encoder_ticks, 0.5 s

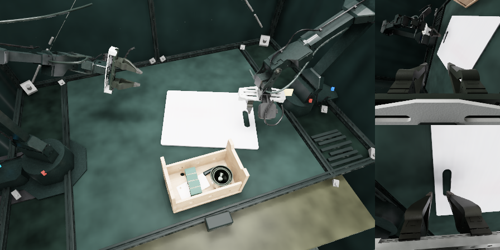R joints 3 -20 50 1 62 -65, -20 -256 52, 0 0 -100, 36 93 1, 32. L joints 58 -3 45 -85 70 17, 149 127 172, -34 -90 -28, -24 37 -90, 39. Camera -461 150 705, 56 -19 -81, -31 -95 1
2083,1821,2619,2062,2755,1313,32,2706,2010,2558,1077,2846,2243,39

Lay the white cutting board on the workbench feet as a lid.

2083,1821,2619,2062,2755,1313,33,2694,2161,2552,891,2846,2324,39
